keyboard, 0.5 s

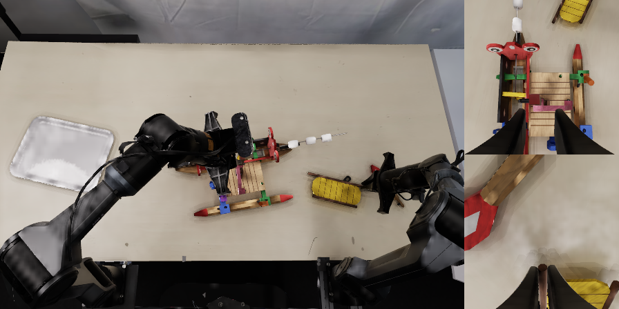R 393 904 239, -34 94 9, -25 0 -97, 6. L 18 671 241, 48 86 18, 17 11 -98, 20. Camera 933, 2 94 34, 100 -2 0

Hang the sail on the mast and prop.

R> w1 x6
